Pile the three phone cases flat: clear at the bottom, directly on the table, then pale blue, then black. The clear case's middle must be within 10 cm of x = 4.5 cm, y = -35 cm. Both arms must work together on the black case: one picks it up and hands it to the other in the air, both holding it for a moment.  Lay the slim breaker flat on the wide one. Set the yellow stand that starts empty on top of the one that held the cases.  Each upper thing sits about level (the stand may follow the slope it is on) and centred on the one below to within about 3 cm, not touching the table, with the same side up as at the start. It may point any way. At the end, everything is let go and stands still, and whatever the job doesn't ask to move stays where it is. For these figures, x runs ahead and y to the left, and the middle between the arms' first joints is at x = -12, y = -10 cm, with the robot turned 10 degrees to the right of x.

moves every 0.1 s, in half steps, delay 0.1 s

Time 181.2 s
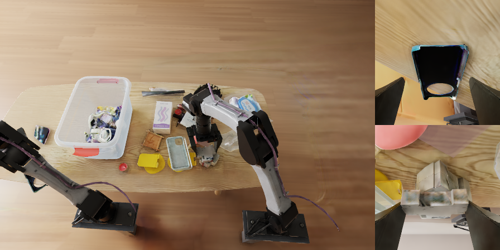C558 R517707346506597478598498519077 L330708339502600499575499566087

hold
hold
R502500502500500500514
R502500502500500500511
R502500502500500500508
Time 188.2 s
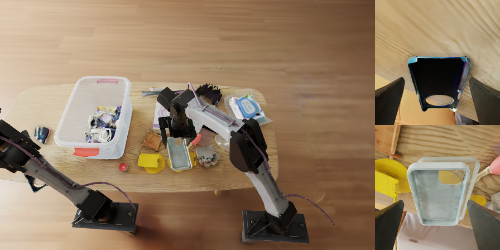C558 R486701352480598503596519520087 L331713339499600501575500566087

R506528489497496493500 L516524490495500493500
R506526489497496493500 L518524489495500493500
R506524491497496493500 L516522488495500493500
R505520493497496495500 L513518492497500493500
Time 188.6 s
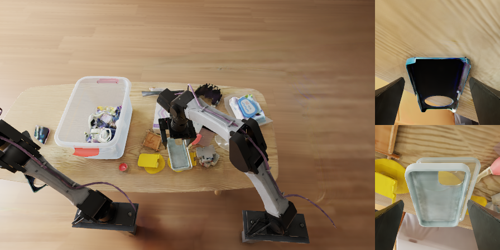C558 R486702351481598502596518520087 L332715338501600500575499566087

R505518497 L507512495
R505516497 L505510497
R502512498 L502508498
R502512500 L500506498
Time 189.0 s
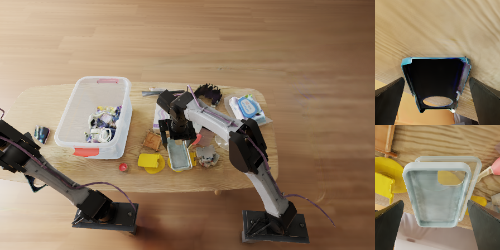C558 R486703351482598501596518522087 L333715338502600500575499566087

R500510500 L500506498
R500510500 L500506498
R500510500 L500506498
R500510500 L500506498
R500508500 L500504498
hold
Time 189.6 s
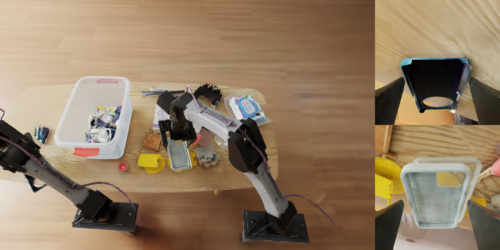C558 R487704350483598500596517522087 L333716338502600499575499566087

hold
hold
hold
R500498502500500500475
R500498502500500500475
